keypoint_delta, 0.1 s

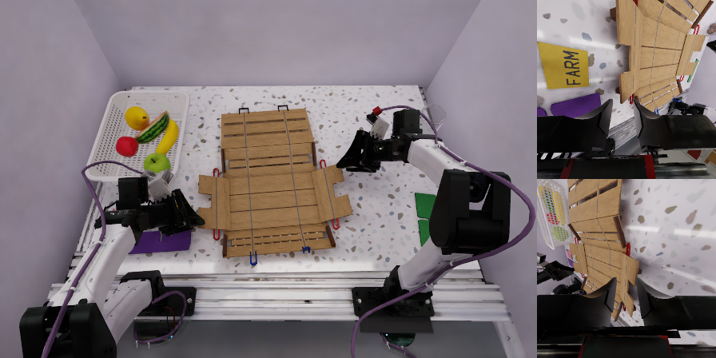R 225 758 482, -62 67 41, 77 63 14, 40. L -205 786 315, 48 74 47, 81 -58 8, 41. Camera 850, 0 87 50, 100 0 0

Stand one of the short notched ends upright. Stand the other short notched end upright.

R501514501517522500515511492 L504506507494502506500496507
